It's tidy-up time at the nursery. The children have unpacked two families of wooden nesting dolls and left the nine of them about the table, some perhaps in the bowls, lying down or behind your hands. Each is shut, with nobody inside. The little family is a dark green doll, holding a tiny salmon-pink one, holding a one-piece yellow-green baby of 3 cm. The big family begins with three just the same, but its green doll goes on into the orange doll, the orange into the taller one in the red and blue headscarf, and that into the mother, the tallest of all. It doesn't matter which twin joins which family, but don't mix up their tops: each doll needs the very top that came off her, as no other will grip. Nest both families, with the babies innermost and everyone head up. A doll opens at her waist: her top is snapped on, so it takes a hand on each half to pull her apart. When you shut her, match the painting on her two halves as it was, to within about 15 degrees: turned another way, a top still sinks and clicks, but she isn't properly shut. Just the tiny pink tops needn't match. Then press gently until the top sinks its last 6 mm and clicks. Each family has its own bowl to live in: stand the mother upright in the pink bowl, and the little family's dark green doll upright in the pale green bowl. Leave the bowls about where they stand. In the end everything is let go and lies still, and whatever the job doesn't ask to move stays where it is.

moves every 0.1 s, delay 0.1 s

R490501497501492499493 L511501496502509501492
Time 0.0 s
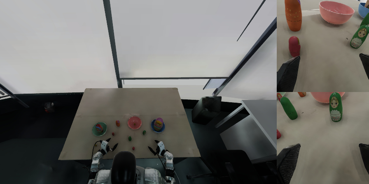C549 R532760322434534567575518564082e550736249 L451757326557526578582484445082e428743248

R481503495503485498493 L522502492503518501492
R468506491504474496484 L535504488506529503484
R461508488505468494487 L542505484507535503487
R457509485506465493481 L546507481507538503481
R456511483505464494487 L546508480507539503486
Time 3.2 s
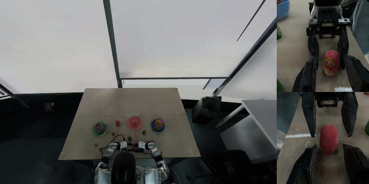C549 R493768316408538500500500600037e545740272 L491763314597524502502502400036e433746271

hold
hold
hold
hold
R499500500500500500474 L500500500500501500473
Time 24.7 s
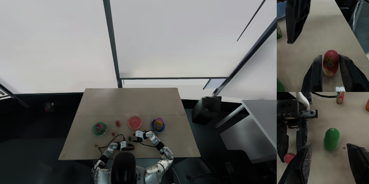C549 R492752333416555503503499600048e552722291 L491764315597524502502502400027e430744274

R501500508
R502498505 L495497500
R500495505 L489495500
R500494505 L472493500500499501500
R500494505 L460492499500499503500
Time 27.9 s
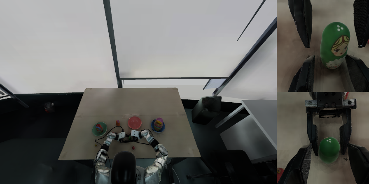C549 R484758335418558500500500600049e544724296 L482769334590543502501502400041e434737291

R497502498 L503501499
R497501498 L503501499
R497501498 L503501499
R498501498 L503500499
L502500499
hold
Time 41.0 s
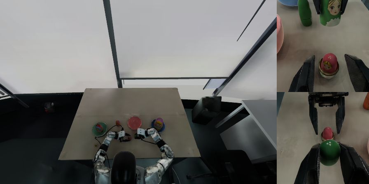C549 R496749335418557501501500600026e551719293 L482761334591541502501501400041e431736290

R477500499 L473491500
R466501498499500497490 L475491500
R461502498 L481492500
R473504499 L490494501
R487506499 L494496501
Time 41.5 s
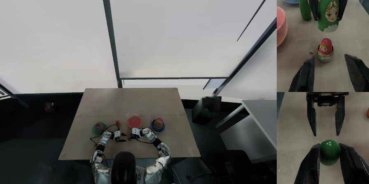C549 R485749335418558500500501600026e547719297 L474759333591541501501501400041e427734289

R497507499 L496498502e494494502
R497508499 L497498502e494493502
R498513499 L498498501
R498516499 L500498501
R498514500 L498498502
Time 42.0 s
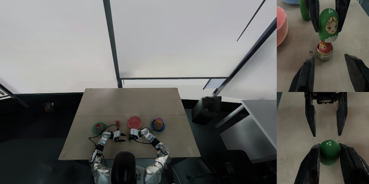C549 R483752335419559500501502600026e545721298 L473759333592540501501501400041e426733289

R498510500 L498498502
R498506499 L499499502
R498504499
R498502499
R498501499
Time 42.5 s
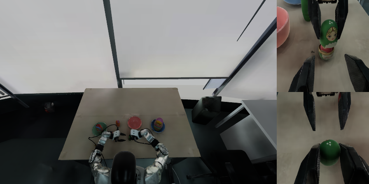C549 R483755335419559500501501600026e544722297 L473759333592540502502502400041e425733289

R498501498
R498501498
R498501499
R498500499
hold
hold
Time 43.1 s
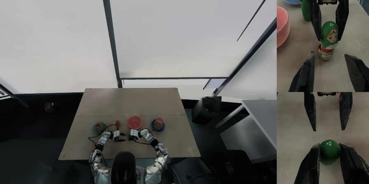C549 R483755335419559500500501600026e544723297 L473759333592540502501502400041e425732289

hold
R498501502
R497503504
R499503504
R501502503
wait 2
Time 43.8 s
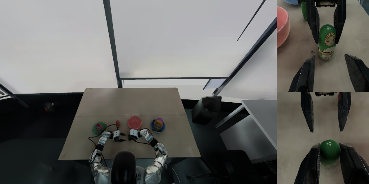C549 R482756336419559500501501600026e543723298 L473759333592540502501502400041e425732289

hold
hold
R500501501
R500503501499499499490
R500505500
R501506500
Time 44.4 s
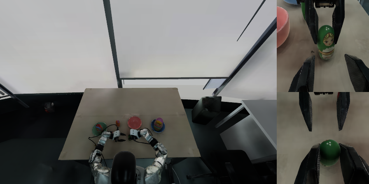C549 R482757336419559500501501600026e542723298 L473759333592540502501502400041e425732289

R501506500
R500507499
R500508499
R501510498
R502509498
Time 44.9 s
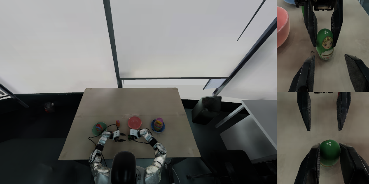C549 R482758337419559499500500600026e541723298 L473759333592540502501502400041e425732289

R502505498
R502504498
R502504498
R501502498
R502500499
R502497498
R502495499
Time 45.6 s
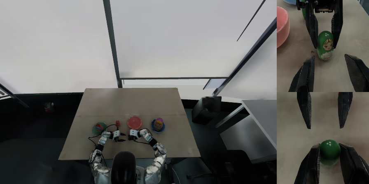C549 R482759336420559499499501600026e541724298 L473759333592540502501502400041e425732289

R501490500
R500485501
R500487501
R500492501
R500496501
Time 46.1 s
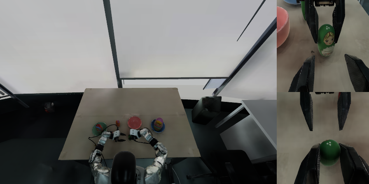C549 R482756336420561499500501600026e542722298 L473759333592540502501502400041e425732289

R500496501
R500496501
R500496501
R500497501
hold
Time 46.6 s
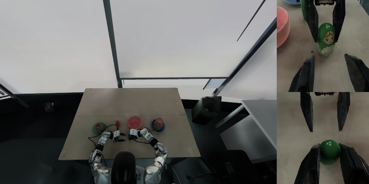C549 R482756336420560499500501600026e543722298 L473759333592540502501502400041e425732289

hold
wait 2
R500505500 L492494508500494501500
R500511500 L485489516499488502500
R500513500 L473481530498477504508
R500514499 L466477539497470505508
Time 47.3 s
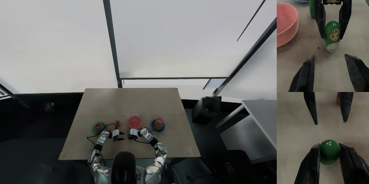C549 R482756337419559500501501600026e542722298 L469757337590543511511502401043e423731289

R500510499 L461478544496466506509
R500507498 L460481545496466505506
R500505498 L461489542496468505507
R499504497 L461494540497469505500
R499504498500500500524 L468499530497476504500
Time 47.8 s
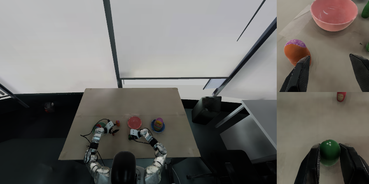C549 R482758337419559500501501600026e542723298 L455749353573551545552501414054e419725290

R499504498500500500524 L475501522497482504500
R500503498501499500516 L487502512498491502500
R500501498 L493501505499495501500
R503499499 L497501501
R505496500
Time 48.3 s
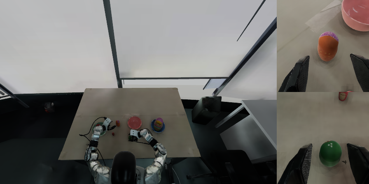C549 R482759336419559499500501600048e542724298 L447748362558556559571502429056e420723292

R513490501
R519485501
R533485486499501505500
R544489471499501510500
R521499458500500515505
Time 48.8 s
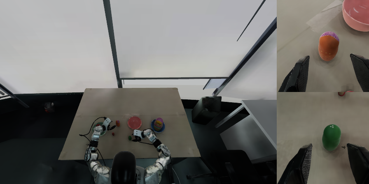C549 R493757333419559500501502600048e548722294 L447748362558556560571502430056e420723292

R488503454503498518505
R473506466503498515500
R477507480503500509500
R487506492502500503500
R496504496
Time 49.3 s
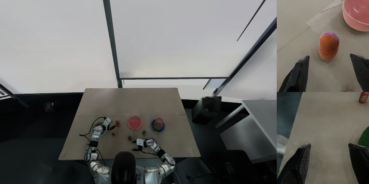C549 R490760318410543500500501600053e554727281 L447748362558556560571502430056e420723292

R500502498
hold
hold
hold
L505504505
L509508509
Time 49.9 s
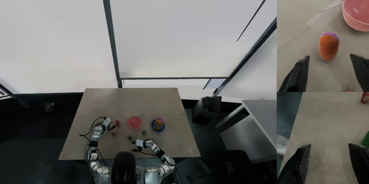C549 R489761317410543500500501600053e554728281 L447748362558556560571501430056e421723293

L509509511
L507509510
L506508509
L507507509
L506506508
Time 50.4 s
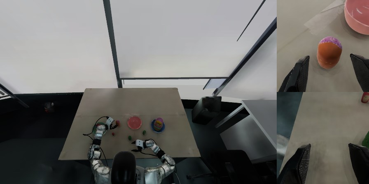C549 R489761317410543500500501600053e554728280 L451752365558556560571501430056e425724296

L506505507
L505504507
L505504506
L505504506
L505504506
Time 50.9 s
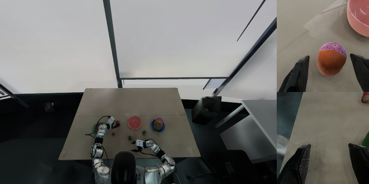C549 R489761317410543500500501600053e554728280 L454755368558556560572501430056e428724298

L504502505
L502501503
L502499501
L502498501
L502498501
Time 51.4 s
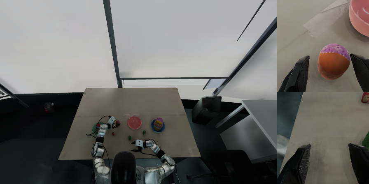C549 R489761317410543500500501600053e554728280 L454756369557556560572501431056e430724300

L502498501
L502498501
hold
hold
hold
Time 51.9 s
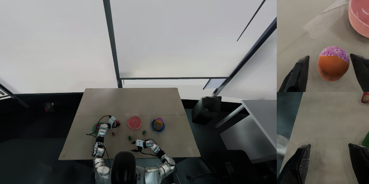C549 R489761317410543500500501600053e554728280 L455756370557556560571502430056e430724300

hold
L500500500500501500467
L500500500500500500467
L500500500500500500480
L500500500500500500490
L500501499500500500490
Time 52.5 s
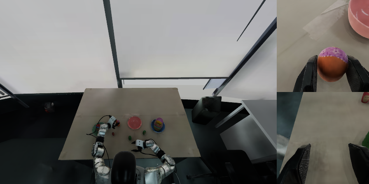C549 R489761317410543500500501600053e554728280 L455755370558556560571502430034e430723300

L500501499500500500491
L500497499
L499492500
L498487500
L498483501
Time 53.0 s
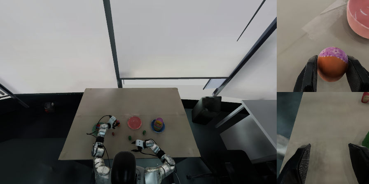C549 R489761317410543500500501600053e554728280 L455755369557556559571502429034e429724299

L505484490501503499490
L511488479500506499490
L521492457500512499490
L530494442501516499490
L536493432502520498490
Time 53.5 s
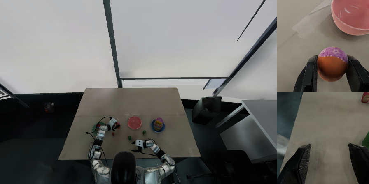C549 R489761317410543500500501600053e554728280 L458752359562558553564502423034e424725294

L538490431502521498490
L536491431502520498490
L534493431502520498490
L532496434502519498490
L529497438501517499490
